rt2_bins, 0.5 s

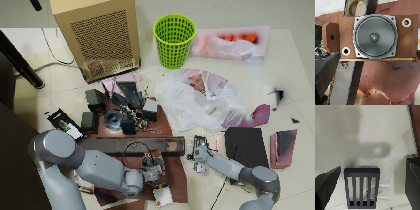R 480 -230 66, 19 1 -98, 8 100 2, 96. L 358 36 336, 43 -23 -87, -89 -28 -36, 96. Camera 74 -16 1528, 48 3 -88, 2 -100 -2

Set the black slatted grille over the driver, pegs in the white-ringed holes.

0 159 114 124 127 133 118 13 128 128 128 128 128 128 11
